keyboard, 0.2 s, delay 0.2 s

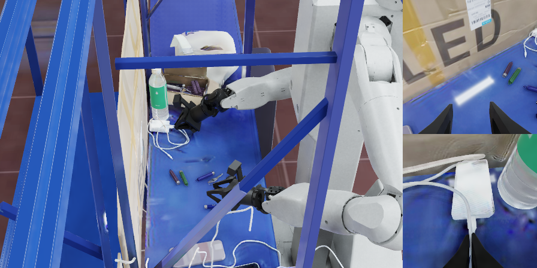R -86 1544 1726, -73 67 12, 12 -4 99, 2. L 36 1418 1300, -84 29 45, 50 14 85, 37. Camera 1564, 0 68 74, 100 0 0

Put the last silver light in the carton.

R> d1 w3 i1 x2
